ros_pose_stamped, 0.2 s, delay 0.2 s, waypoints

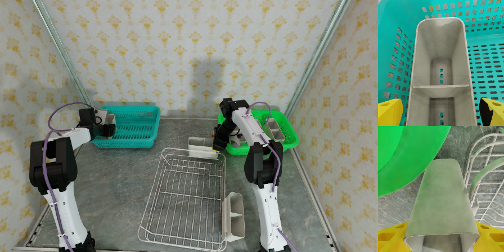R 463 -145 110, -1 35 -94, -99 9 4, 51. L 569 420 97, 76 9 -64, 2 -99 -12, 68. Camera -100 -41 810, 70 2 -72, 3 -100 0
right_pose: {position: {x: 0.4630, y: -0.1448, z: 0.1105}, orientation: {x: -0.660, y: 0.730, z: 0.135, w: 0.117}}
right_gripper: {position: 0.0510}
left_pose: {position: {x: 0.5692, y: 0.4203, z: 0.0968}, orientation: {x: -0.907, y: 0.016, z: -0.417, w: 0.057}}
left_gripper: {position: 0.0680}

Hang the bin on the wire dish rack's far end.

right_pose: {position: {x: 0.4629, y: -0.1416, z: 0.1072}, orientation: {x: -0.667, y: 0.724, z: 0.130, w: 0.119}}
right_gripper: {position: 0.0107}
left_pose: {position: {x: 0.5691, y: 0.4203, z: 0.0970}, orientation: {x: -0.906, y: 0.019, z: -0.418, w: 0.060}}
left_gripper: {position: 0.0692}
